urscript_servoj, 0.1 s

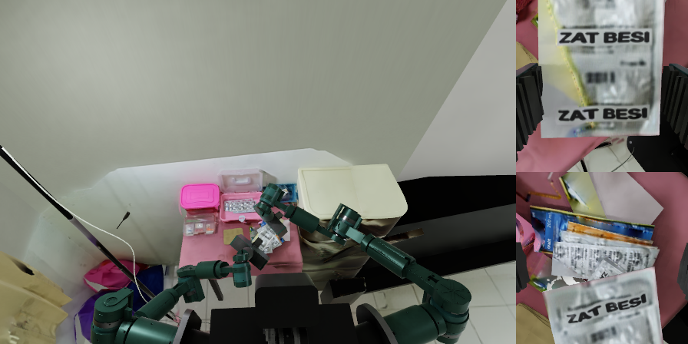R joints -24 106 45 -50 17 108 110, 452 -26 132, 27 -17 -95, -78 -61 -11, 80. L joints 40 101 -26 -101 -15 116 -44, 358 59 114, 48 -16 -86, -62 -76 -20, 62. Camera -126 46 1221, 63 -1 -77, -4 -100 -2
servoj([-0.4240, 1.8543, 0.7891, -0.8813, 0.3037, 1.8838, 1.9172]) # right
rq_move(0) # right
servoj([0.7034, 1.7558, -0.4620, -1.7602, -0.2670, 2.0273, -0.7764]) # left
rq_move(58) # left

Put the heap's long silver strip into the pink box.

servoj([-0.3562, 1.8118, 0.8257, -0.8935, 0.3330, 1.9319, 1.8698]) # right
rq_move(69) # left
